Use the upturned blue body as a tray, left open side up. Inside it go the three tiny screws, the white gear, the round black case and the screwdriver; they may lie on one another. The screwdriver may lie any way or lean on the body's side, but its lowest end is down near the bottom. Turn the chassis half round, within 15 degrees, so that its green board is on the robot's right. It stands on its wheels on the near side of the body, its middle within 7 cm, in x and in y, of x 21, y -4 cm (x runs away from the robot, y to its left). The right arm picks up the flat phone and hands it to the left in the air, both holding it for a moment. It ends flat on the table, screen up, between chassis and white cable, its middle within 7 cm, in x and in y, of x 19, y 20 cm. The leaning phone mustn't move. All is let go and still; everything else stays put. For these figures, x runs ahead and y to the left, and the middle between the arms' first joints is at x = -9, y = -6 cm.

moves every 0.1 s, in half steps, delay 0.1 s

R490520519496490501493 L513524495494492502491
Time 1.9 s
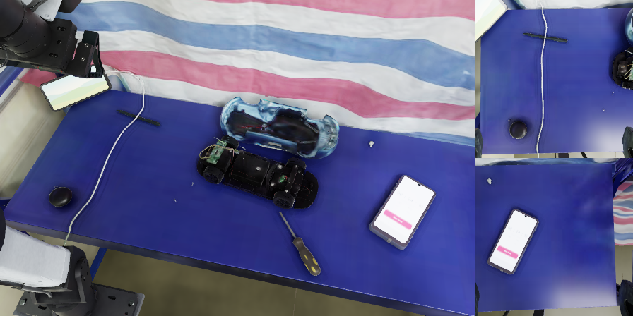C554 R613596329511589544598499478098 L436596366511589545598499479098

R481542540494480502493 L524548488490486501491
R473558557492472502500 L531562484488478501500
R478542543494476502500 L519534487496480501500
R476538543496474501493 L517528485499476502491
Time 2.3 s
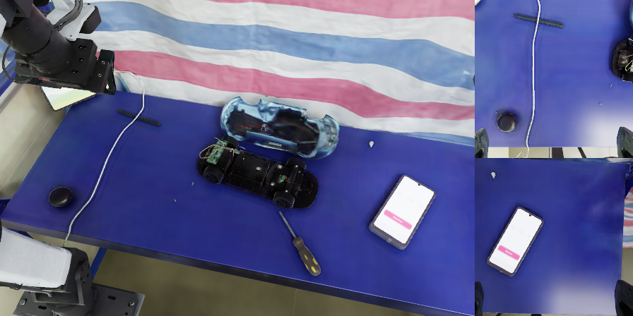C554 R610605335506592540599499487092 L441607363508593536599498484090

R472538551498470501493 L521536486497474503491
R464552561494464502500 L528550480492472502495
R470542545495472503500 L515532488496476501500
R470542545497472503492 L516534490498476501491
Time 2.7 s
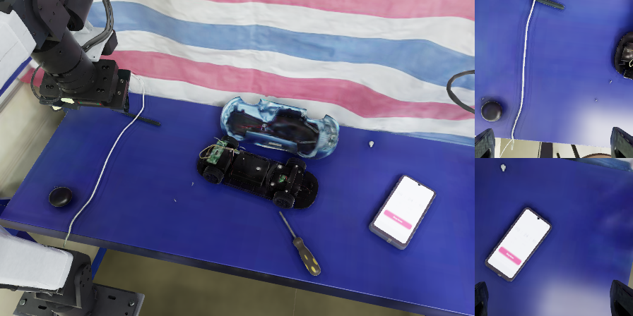C554 R607611342502593537600499499086 L445614361503595531600499492081

R470542551499470502492 L522540490498474501491
R462554560495466503500 L531556484492474500495
R470542543495472503500 L520534491496478499500
R470540543497472503492 L519538493496476499491
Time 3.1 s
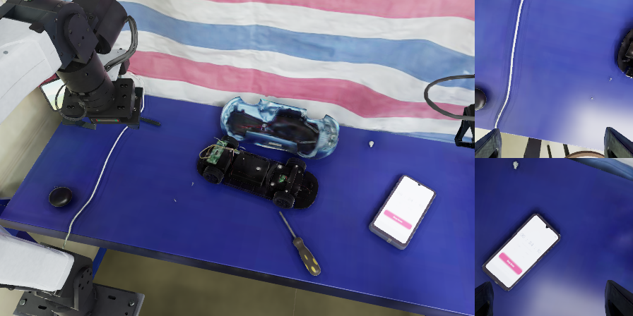C554 R603620350496595532599499514078 L450624358499597525600500504072

R468540552498470501492 L525550493494474500491
R462552562496464501500 L532566488487474499495
R469538549497472503500 L523548492492478500500
R472528553501472502492 L523546492492478500491
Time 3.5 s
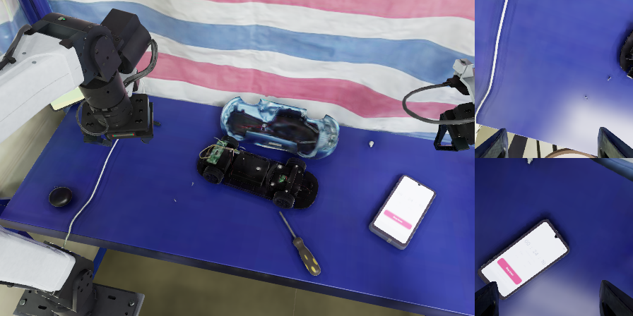C554 R600629355493596526596500526071 L454631356497598520599500512063

R472522565504470501492 L529550490491476498491
R464530578504464501500 L534566487487474497495
R470522559504472501500 L524548490491478498500
R472522559504470501493 L528548489491478496491
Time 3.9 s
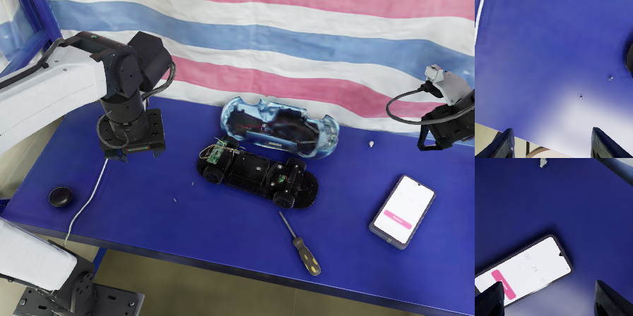C554 R596639363490598518591502541063 L458642353495599512597502524054

R470522566506468500493 L534552489490478494491
R464534578504464499500 L541568483486476493495
R470526558504472501500 L529550484488480495500
R471526557504472501492 L531548484488478493491
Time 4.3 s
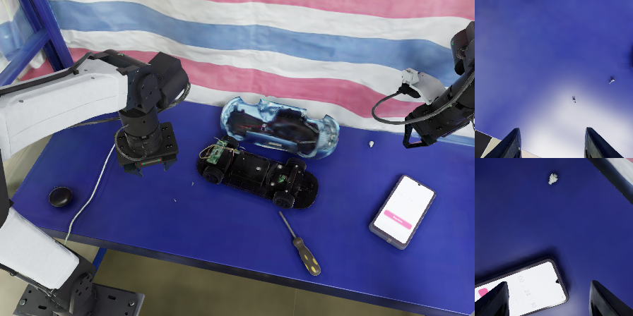C554 R592646370488598514585503553057 L462651351495600506594503533045

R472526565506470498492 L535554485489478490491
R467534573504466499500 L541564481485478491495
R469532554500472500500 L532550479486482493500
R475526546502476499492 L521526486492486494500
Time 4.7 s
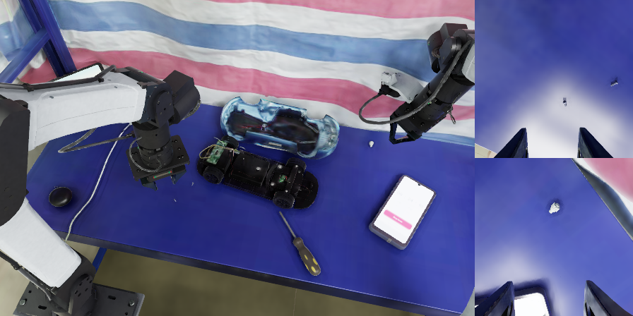C554 R589652378488599512578502563049 L466658350497600501591502541036

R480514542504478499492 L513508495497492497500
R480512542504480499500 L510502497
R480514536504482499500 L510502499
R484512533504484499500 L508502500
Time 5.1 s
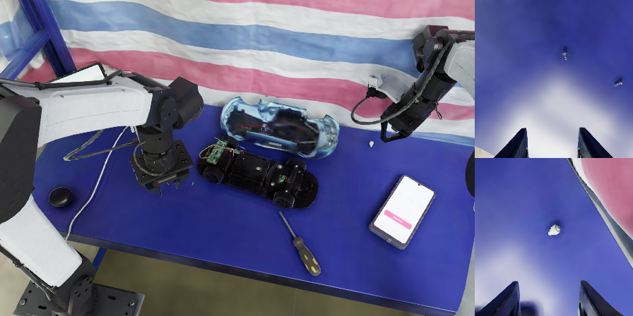C554 R587657383487599509571502570042 L468660349498600499589502545036

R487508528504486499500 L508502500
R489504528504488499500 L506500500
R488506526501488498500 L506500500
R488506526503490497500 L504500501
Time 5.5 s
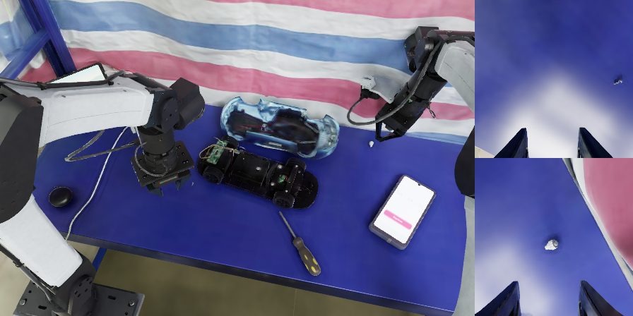C554 R585659386487599507567503574042 L468660348498600498589502545036

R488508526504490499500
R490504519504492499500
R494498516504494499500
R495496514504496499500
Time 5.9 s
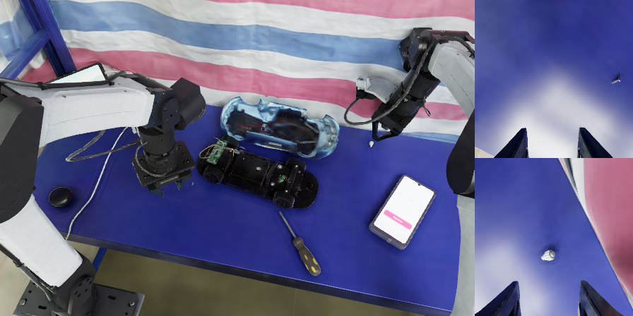C554 R585661387488599507565503576042 L469660348499600498589502545036

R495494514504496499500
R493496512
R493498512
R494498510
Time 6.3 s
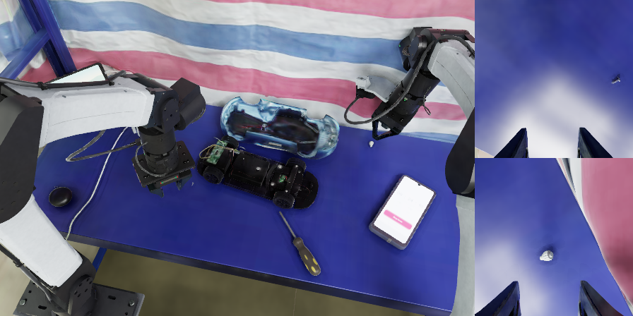C554 R584660388488599507564502577042 L469660348499600499589502545036

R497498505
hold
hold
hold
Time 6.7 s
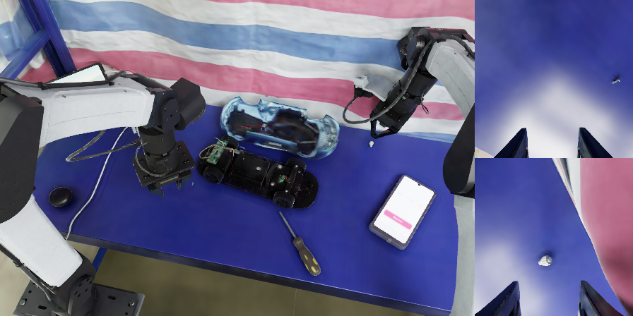C554 R584660389488599508563501577042 L469660348499600499589502545036

R497522497 L504500507502516499500
R494546491 L509500512504532501500
R494560485 L512500515507548502500
R495550481 L513496519509556502500
R497530490 L512494524511558501500
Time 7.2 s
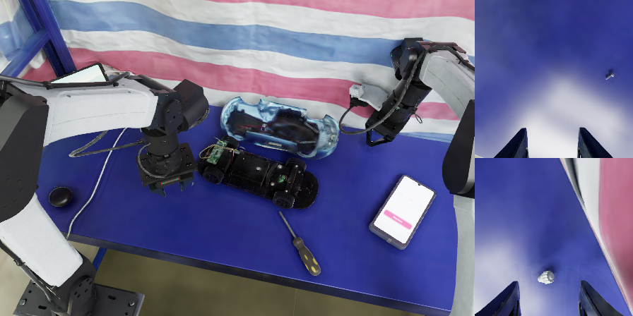C554 R583669389488599508563501578042 L470662349499600500595501530036

R499524490 L511492526511560503500
R499514490 L511492528511560503500
R499508490 L514492529513562503500
R499504490 L514490529513562501500
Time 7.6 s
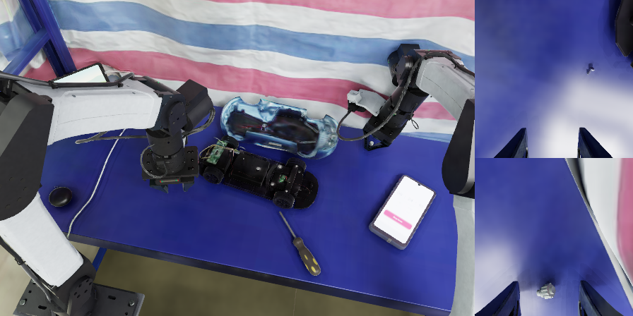C554 R583671389488599508563501578042 L472662351500600503600500503036

R499504490 L514490529513562501500
R499504490 L514490529513562501500
R500502492 L516490529512562499500
R498498494 L516490529512562499500
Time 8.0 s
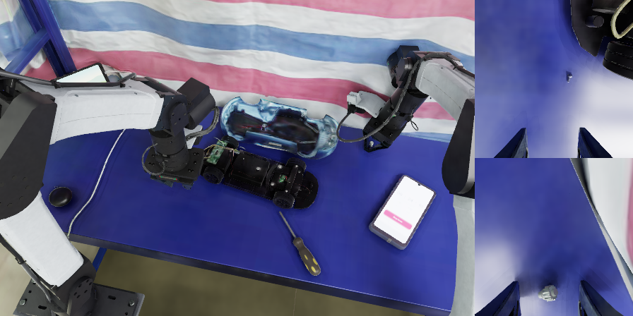C554 R583672388488599507563502578042 L474663354503600506597499474036

R498498494 L518490528512562497500
R498498494 L517490526512562497500
R498498494 L517490526511562495500
R498498494 L517506525509554496500
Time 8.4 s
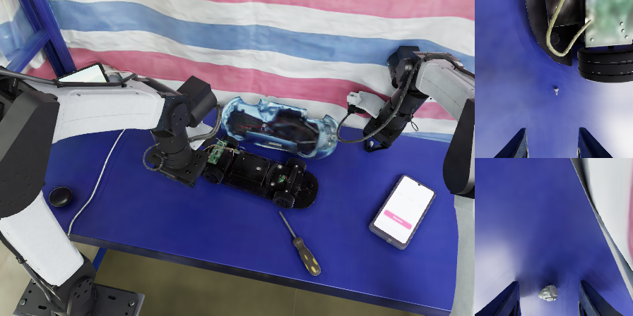C554 R583672388488599508563501578042 L476663356506599509587500450036

R499498496 L515518519507546494500
L507524513503536497500
L497526503498522501500
L489530497496512501500
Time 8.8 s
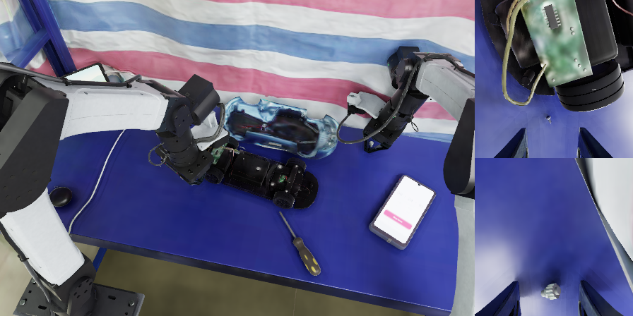C554 R583672388488599508563502578042 L480665360511599512574500432036

L488528495496506501500
L488526495
L488520495
L488520495
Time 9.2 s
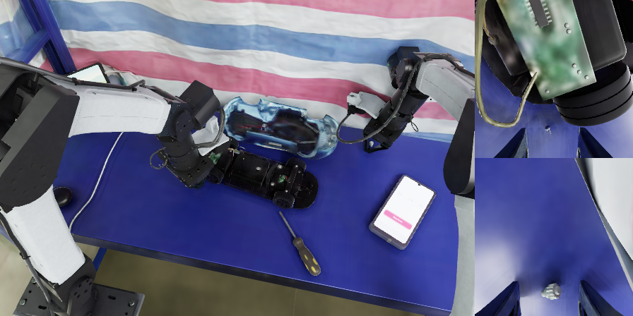C554 R583672388488599508563502577042 L480669360511599512571500430036

L488522495
L489520497
L488514495
L489508497
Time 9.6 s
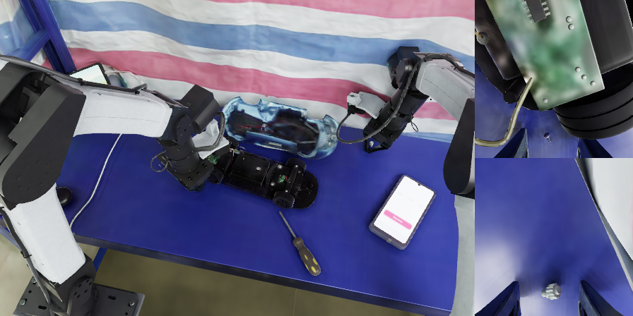C554 R583672388488599508563502577042 L480671359511599511571500430036

L489506497
L489506497
L489506497
L491504498
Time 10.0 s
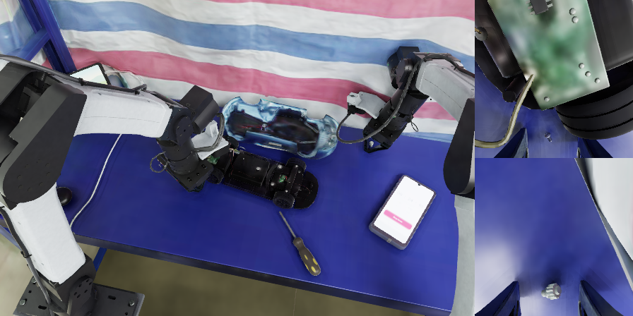C554 R583672388488599508563502577042 L479671359511599511571500430036

L496502499
hold
hold
hold
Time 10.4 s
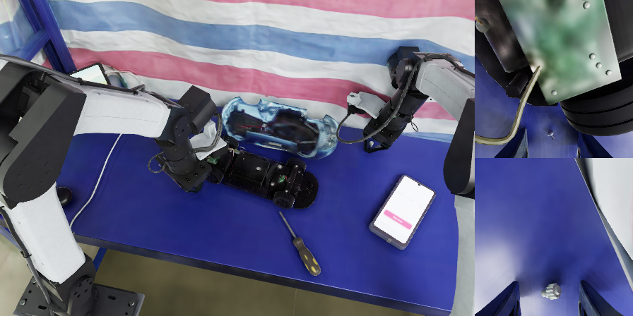C554 R583672388488599508563502577042 L479671359511599510571499429036

R501498502500500500460 L500502500500500500465
R501498502500500500460 L500500500500500500465
R501498502502500501484 L499502498498500501489
R501498504502500501490
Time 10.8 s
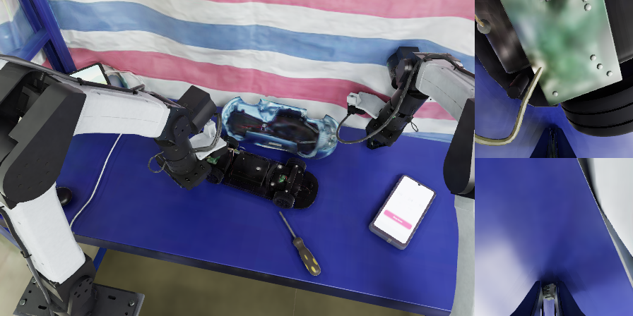C554 R583672387488599507563502577011 L479671359512599511571499429004

R501498502500500500490
R501498502501500502490
R501466504 L499470498
R501436504 L499438498
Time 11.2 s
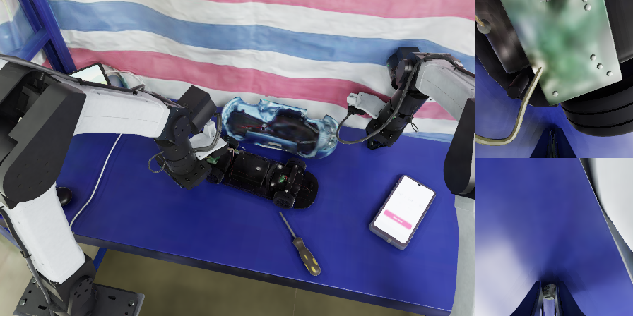C554 R583672387488599506563503577011 L478671359511599510571499429004

R502402514508500500490 L506404507
R501380527516500500490 L520370530514500490497
R500370525521500501490 L524350537519500487497
R500362525523502500490 L521350532520500489497
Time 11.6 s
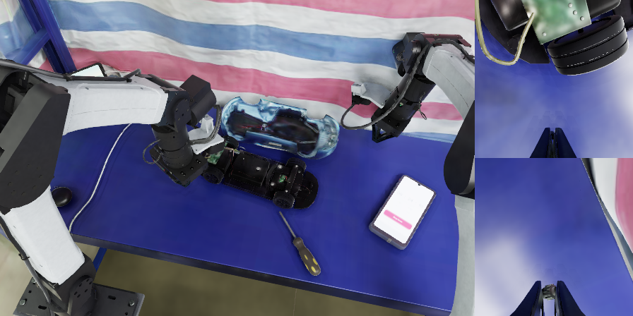C554 R583659386488599504563504577011 L477659356507600503571497430004

R501396520521502501490 L517392526518500489497
R501436518517502502490 L514430523516500490497
R501472510509500502490 L508458514513500493497
R500484508 L507462513511500495497
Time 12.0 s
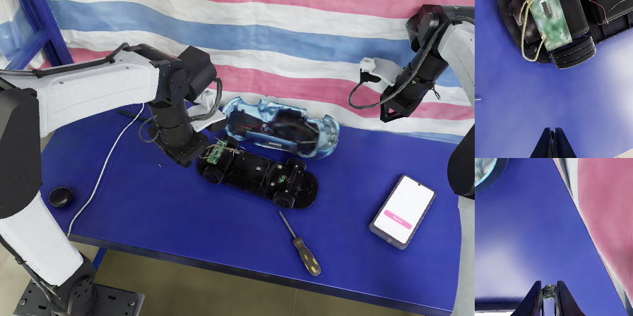C554 R583647387488599510564499577011 L478650358509599505571497429004

R501486510 L508462514511500493497
R501486510 L508462514513500493497
R500488508 L507468513511500495497
R499494504 L504478509507500496497
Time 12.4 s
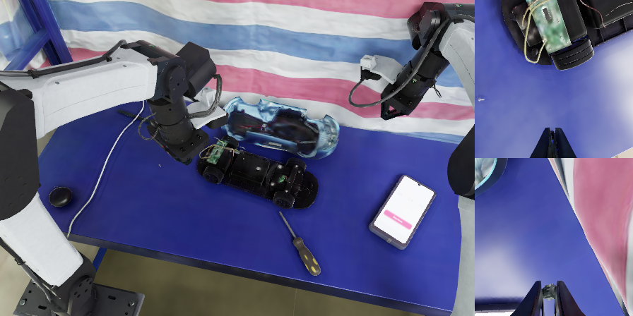C554 R583646388488598513564498577011 L479647359511599508571498429004

L502490506
hold
hold
hold
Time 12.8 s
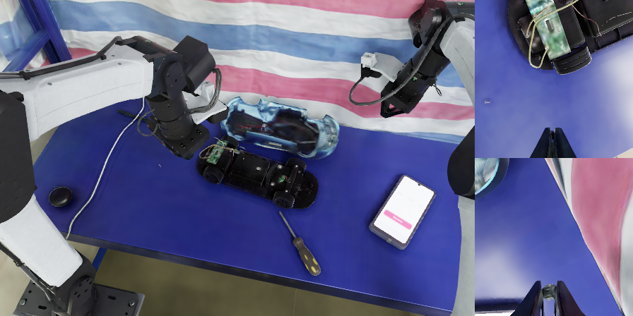C554 R582645388488598513563498577011 L479646360512599510571499429004

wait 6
L522498521499490498497
L542498543499482496497
L561504559498474494498
L542524534492478500498
